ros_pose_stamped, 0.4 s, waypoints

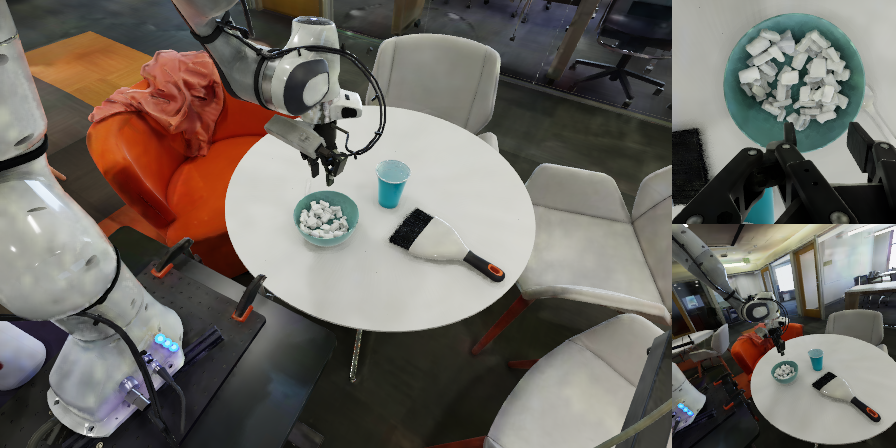R 488 -104 176, -4 -4 -100, 25 97 -4, 45. Camera -67 -420 756, 58 29 -76, 45 -89 0
pose: {position: {x: 0.4879, y: -0.1041, z: 0.1763}, orientation: {x: -0.126, y: -0.992, z: 0.020, w: 0.015}}
gripper: {position: 0.0446}

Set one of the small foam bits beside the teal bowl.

pose: {position: {x: 0.5120, y: -0.1214, z: 0.1132}, orientation: {x: -0.160, y: -0.987, z: 0.002, w: -0.001}}
gripper: {position: 0.0442}
